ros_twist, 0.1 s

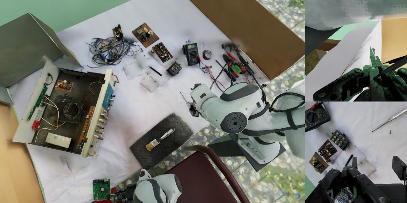R 313 -167 203, 51 -16 -84, -63 59 -50, 60. L 134 387 58, 27 86 -43, 13 41 90, 3. Camera 177 127 972, 26 -16 -95, -53 -85 0

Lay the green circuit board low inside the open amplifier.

right_twist: {linear: {x: 0.000, y: 0.000, z: 0.000}, angular: {x: 0.00, y: 0.00, z: 0.00}}
right_gripper: {position: 0.059}
left_twist: {linear: {x: 0.026, y: -0.057, z: 0.096}, angular: {x: 0.00, y: 0.00, z: 0.00}}
left_gripper: {position: 0.000}
